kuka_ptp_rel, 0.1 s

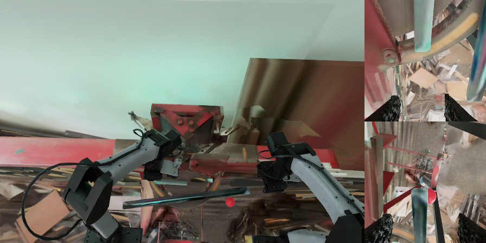R joints 13 78 57 -68 -6 92, 206 -244 103, -3 10 -99, -98 -17 1, 60. L joints -35 96 68 -72 -10 50, 224 191 88, -3 24 -97, -100 -7 1, 41. Camera -90 46 922, 57 3 -82, 6 -100 0

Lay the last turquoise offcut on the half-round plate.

L: PTP_REL {A1 3.04, A2 -1.80, A3 -0.64, A4 -0.34, A5 -0.39, A6 3.14}
L: GRIP(42.4)
